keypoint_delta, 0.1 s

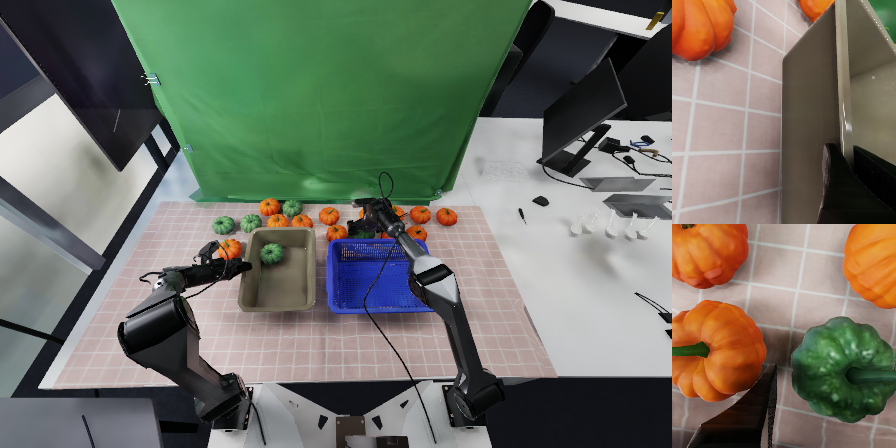R 127 798 605, -9 94 33, 99 3 17, 97. L -273 763 426, 57 62 54, 72 -69 4, 11. Camera 852, 2 78 62, 100 -3 0

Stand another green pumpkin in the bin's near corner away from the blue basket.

R500523503497502497506500498 L500500500496504500504496500
